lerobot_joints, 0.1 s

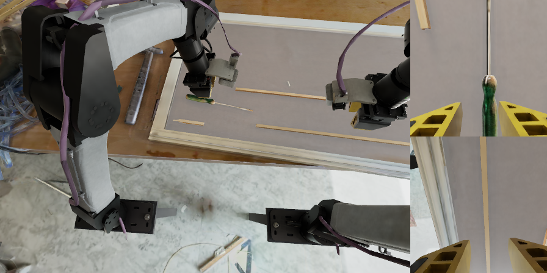R joints -18 89 72 -74 0 -102, 251 -330 127, -1 1 -100, 100 -10 -1, 32. L joints -26 124 100 -64 17 75, 361 20 59, -9 -27 -96, -98 20 3, 30. Camera 27 -8 545, 35 6 -93, 5 -100 -4
{"right_j1.pos": -17.7, "right_j2.pos": 88.6, "right_j3.pos": 71.7, "right_j4.pos": -73.7, "right_j5.pos": -0.2, "right_j6.pos": -102.0, "right_grip.pos": 34, "left_j1.pos": -26.1, "left_j2.pos": 123.9, "left_j3.pos": 100.0, "left_j4.pos": -63.6, "left_j5.pos": 16.5, "left_j6.pos": 74.7, "left_grip.pos": 32}

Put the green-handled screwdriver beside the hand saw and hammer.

{"right_j1.pos": -17.7, "right_j2.pos": 88.6, "right_j3.pos": 71.7, "right_j4.pos": -73.7, "right_j5.pos": -0.2, "right_j6.pos": -102.0, "right_grip.pos": 34, "left_j1.pos": -24.7, "left_j2.pos": 120.9, "left_j3.pos": 97.8, "left_j4.pos": -64.3, "left_j5.pos": 14.1, "left_j6.pos": 76.8, "left_grip.pos": 33}
